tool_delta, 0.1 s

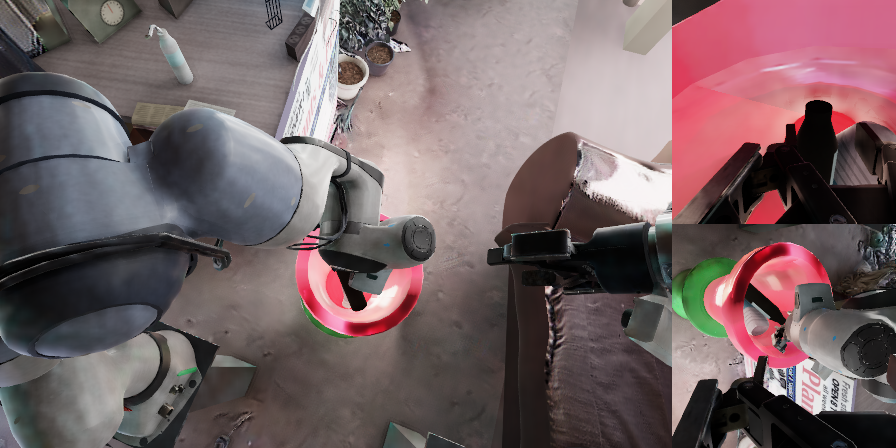R 233 500 126, -62 78 12, -76 -63 17, 88. L 18 848 254, -32 92 22, 83 16 53, 49. Camera 1041, 0 93 36, 100 0 0

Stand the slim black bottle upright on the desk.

R500500500500500500499 L493499521501499499499
